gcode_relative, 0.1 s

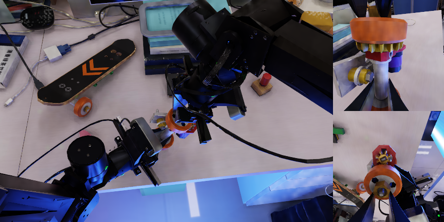R 314 -30 163, 4 35 -94, -100 -3 -6, 18. L 314 -4 75, 49 -85 -19, -87 -46 -19, 18. Camera 77 17 605, 49 -5 -87, -11 -99 0

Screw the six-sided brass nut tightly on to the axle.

T1 G91 G1 X0.4 Y-0.2 Z-0.1 A0.1 B3.4 C-9.6 S0.0
T2 G91 G1 X0.0 Y0.0 Z0.0 A0.0 B0.0 C0.0 S0.0
